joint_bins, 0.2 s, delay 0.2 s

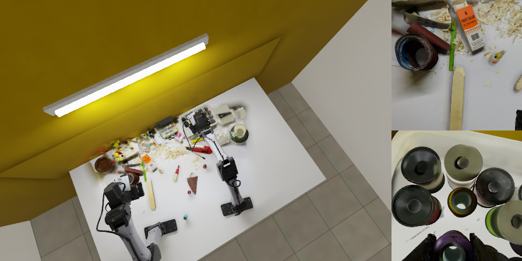R joints 10 139 118 -34 -8 -12, 597 -119 62, 54 24 -81, 41 -91 0, 26. L joints 12 78 98 -84 7 10, 277 288 297, 44 -4 -90, 0 -100 4, 94. Camera 205 -34 1314, 26 -7 -96, -27 -96 0

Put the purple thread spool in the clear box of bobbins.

128 128 127 128 128 128 52 128 128 128 128 128 128 255
